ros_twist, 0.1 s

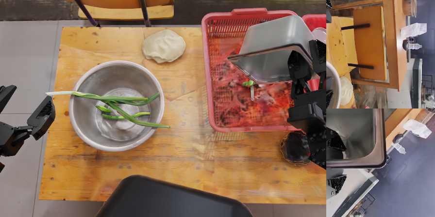R 456 -303 298, 100 3 -2, 3 -73 69, 12. L 371 323 262, 92 -28 -28, -29 -96 2, 82. Camera 142 6 852, 29 2 -96, 1 -100 -2

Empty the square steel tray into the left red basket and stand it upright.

right_twist: {linear: {x: -0.013, y: 0.004, z: 0.007}, angular: {x: 0.25, y: 0.71, z: -0.07}}
right_gripper: {position: 0.000}
left_twist: {linear: {x: 0.000, y: 0.000, z: 0.000}, angular: {x: 0.00, y: 0.00, z: 0.00}}
left_gripper: {position: 0.082}
